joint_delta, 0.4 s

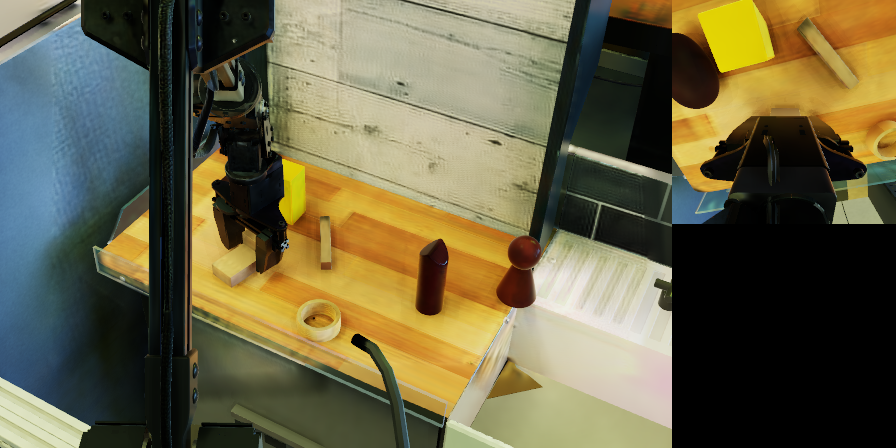R joints 30 37 8 3 43 40, 315 183 20, 0 0 -100, -21 -98 0, 42. Camera -192 -222 604, 65 39 -65, 52 -86 0

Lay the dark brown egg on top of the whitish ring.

R522425511445529558501
